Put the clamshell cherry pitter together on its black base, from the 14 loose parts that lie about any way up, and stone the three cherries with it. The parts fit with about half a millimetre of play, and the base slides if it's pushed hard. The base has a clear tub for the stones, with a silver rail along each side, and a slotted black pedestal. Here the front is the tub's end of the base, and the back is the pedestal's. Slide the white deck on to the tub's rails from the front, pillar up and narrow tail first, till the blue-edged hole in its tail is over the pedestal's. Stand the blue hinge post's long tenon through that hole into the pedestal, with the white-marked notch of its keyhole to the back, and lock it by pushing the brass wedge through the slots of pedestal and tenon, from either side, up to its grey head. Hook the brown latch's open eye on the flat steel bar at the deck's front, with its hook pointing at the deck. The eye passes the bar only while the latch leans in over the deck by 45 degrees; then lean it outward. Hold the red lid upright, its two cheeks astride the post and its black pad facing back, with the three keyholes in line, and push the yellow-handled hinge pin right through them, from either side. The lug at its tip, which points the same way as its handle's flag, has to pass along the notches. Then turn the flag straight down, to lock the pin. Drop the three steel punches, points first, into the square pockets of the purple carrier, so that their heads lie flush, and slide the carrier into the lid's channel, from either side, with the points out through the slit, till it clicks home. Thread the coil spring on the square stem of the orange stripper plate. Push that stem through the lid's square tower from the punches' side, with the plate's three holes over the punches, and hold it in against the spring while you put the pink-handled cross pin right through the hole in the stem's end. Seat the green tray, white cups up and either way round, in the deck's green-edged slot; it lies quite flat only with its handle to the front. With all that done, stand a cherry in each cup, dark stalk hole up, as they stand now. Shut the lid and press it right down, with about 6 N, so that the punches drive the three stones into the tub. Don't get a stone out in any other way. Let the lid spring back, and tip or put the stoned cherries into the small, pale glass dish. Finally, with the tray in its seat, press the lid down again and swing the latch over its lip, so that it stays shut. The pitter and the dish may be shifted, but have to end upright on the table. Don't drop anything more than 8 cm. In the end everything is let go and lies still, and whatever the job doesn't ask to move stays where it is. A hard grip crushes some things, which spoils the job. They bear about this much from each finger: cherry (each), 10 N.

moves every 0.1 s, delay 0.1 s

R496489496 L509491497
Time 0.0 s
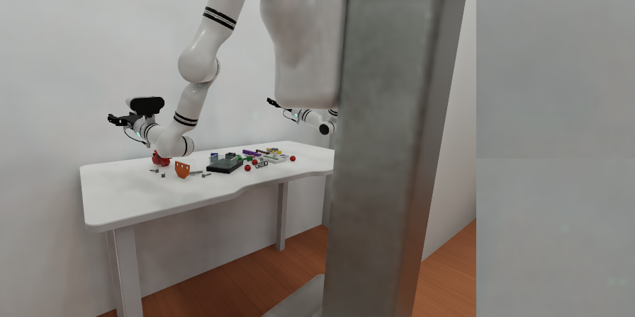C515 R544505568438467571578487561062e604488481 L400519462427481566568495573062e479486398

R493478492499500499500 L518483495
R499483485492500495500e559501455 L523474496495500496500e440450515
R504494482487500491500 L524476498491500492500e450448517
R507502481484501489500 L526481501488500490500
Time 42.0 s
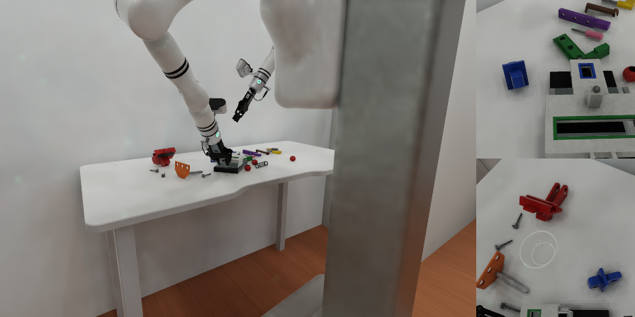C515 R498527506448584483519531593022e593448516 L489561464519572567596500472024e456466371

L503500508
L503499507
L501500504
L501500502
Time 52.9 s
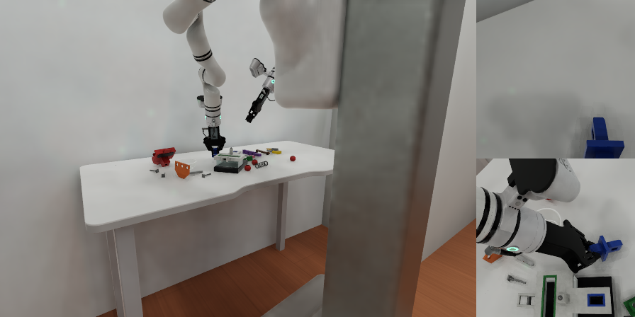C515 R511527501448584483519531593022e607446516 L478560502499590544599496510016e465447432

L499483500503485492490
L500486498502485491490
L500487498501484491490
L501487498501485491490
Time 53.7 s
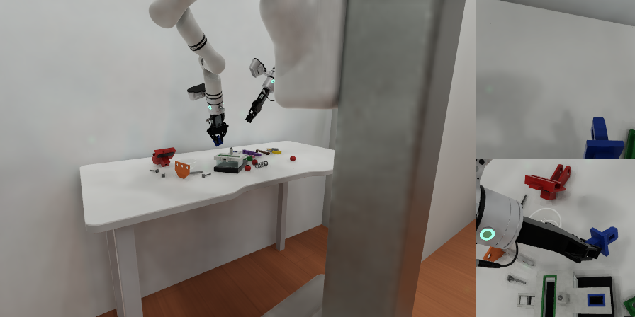C515 R511527501448584483519531593022e607446516 L482548502504587550577466554016e457445423

L501490498501484490490
L501492497501485490490
L501492497501485490490
L502493497501485490490
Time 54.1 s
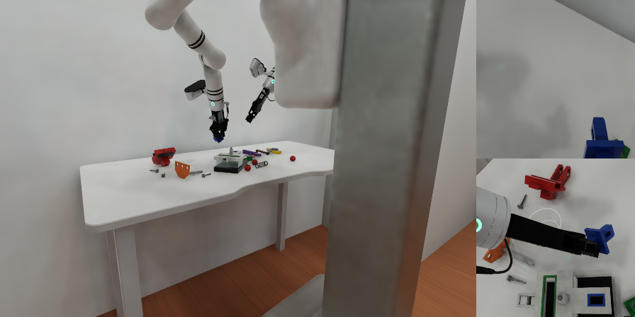C515 R511527501448584483519531593022e607446516 L484544502506585552559455567016e455447419

L502493498501485489490
L502494497500485489490
L501495497500485489490
L503495498500485489490
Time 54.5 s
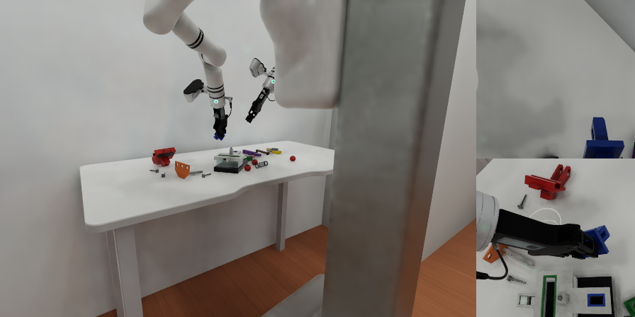C515 R511527501448584483519531593022e607446516 L486540501508583555531446578016e453450414

L503496497500485489490
L505497497500486489490
L505498497500486488490
L505498497500485488490
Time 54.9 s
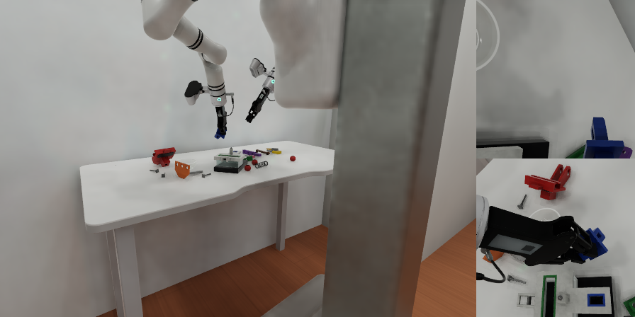C515 R511527501448584483519531593022e607446516 L487538501509582557508442581016e453454410

L504499497500485488490
L505500497500486488490
L505500497500486488490
L506500497499486488490
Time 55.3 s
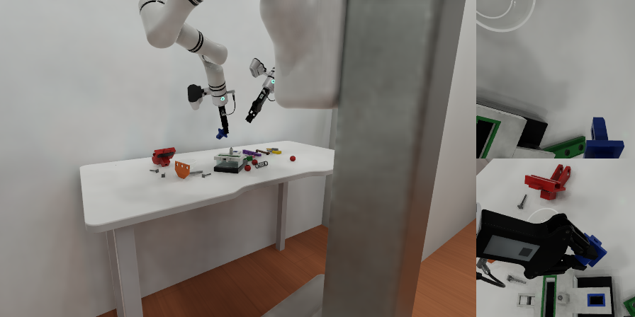C515 R511527501448584483519531593022e607446516 L490537500511579560476444579016e454460405

L506501498499486487490e503510492
L506501498500486487490
L505501498500486488490
L505503497499487487490
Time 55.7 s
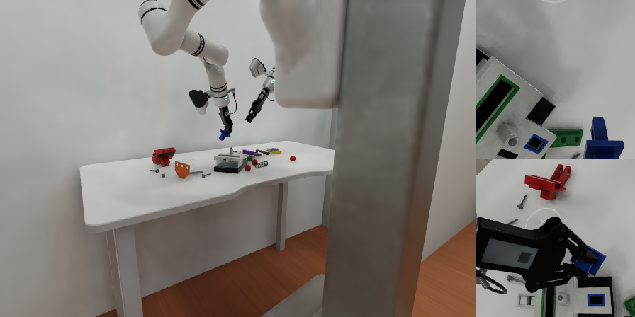C515 R511527501448584483519531593022e607446516 L492537499513577562450451572016e456465402

L506503498499487487490
L505503498499486486490
L506504498499486487490
L505505498499486487490
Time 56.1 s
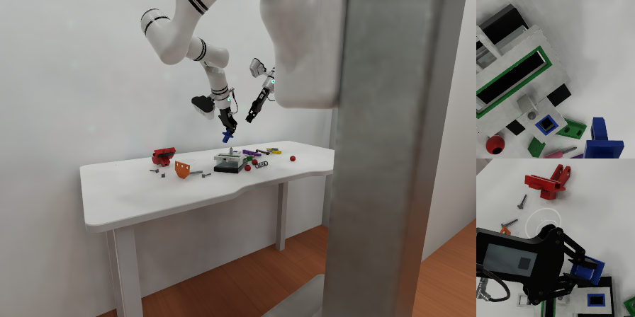C515 R511527501448584483519531593022e607446516 L494538499515576564431462562016e459470398

L507505498499487486490
L505506498499487486490
L505507498499486486490
L505508498498486486490
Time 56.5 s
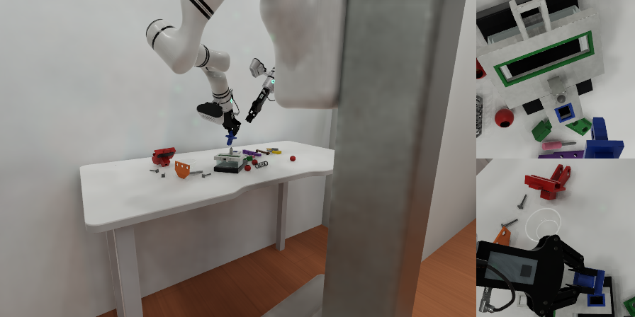C515 R511527501448584483519531593022e607446516 L496540499517573566414478547016e464476394

L505508498498487486490
L502505499499492492490
L502505498499494494490
L501505499499493492490
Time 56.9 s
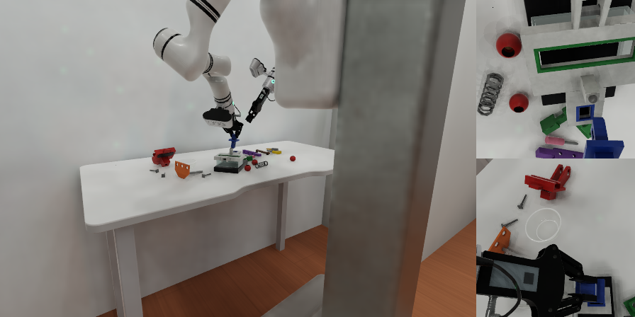C515 R511527501448584483519531593022e607446516 L498542498519572567406493534016e468480391

L501506499499495494490
L499506500500497497490
L499506500
L499506499
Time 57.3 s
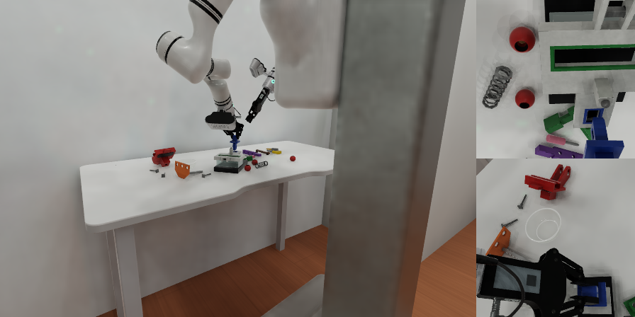C515 R511527501448584483519531593022e607446516 L499544498520571568404499529016e470482390

L500504499
L499502499
hold
hold
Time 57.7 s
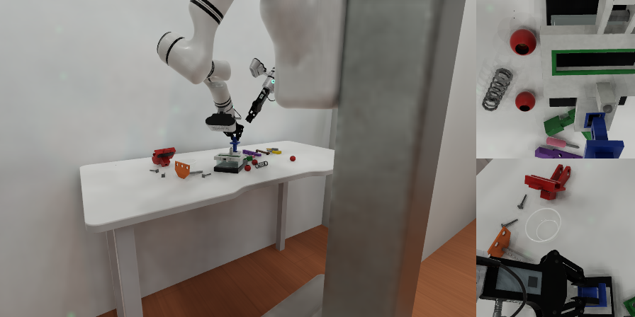C515 R511527501448584483519531593022e607446516 L499545498520571568404499528016e470482390

hold
L499501500499499498490
L500501501499499496490
L499499502
L498499502500500498490
L499500501
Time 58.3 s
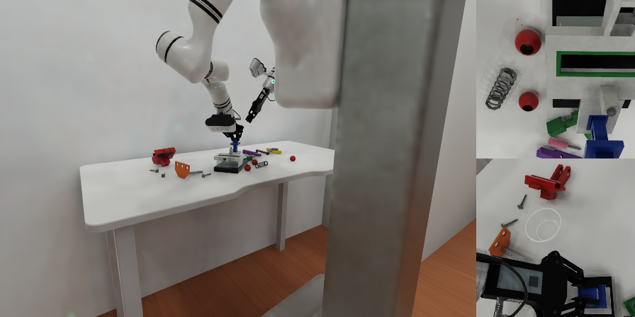C515 R511527501448584483519531593022e607446516 L499545498522570567404503528016e470482390

L498501501
hold
L500501500
L500501500
